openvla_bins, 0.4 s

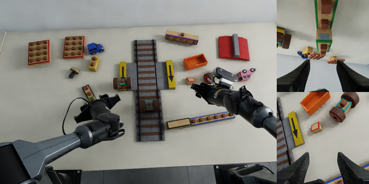R 257 3 800, -11 -11 99, 91 40 15, 57. L -163 39 762, -37 -25 89, -86 46 -23, 55. Camera 827, 0 -43 -90

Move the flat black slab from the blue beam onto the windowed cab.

141 146 127 92 128 173 142 128 128 128 128 128 128 143
